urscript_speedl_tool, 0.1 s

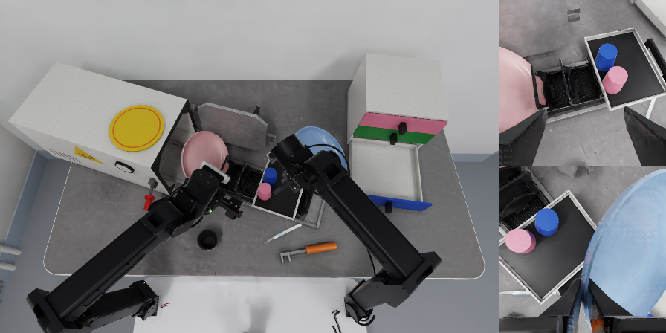R 128 737 319, 5 92 40, 82 -26 51, 4. L -62 754 286, 41 72 56, 82 -4 -57, 71. Camera 982, 0 91 42, 100 0 0

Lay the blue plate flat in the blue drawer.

speedl(in_tool([-0.091, 0.112, 0.060, -0.05, -0.32, -0.11]), a=5) # right
rq_move(255) # right
speedl(in_tool([0.051, 0.072, 0.134, 0.13, -0.31, -0.11]), a=5) # left
rq_move(62) # left
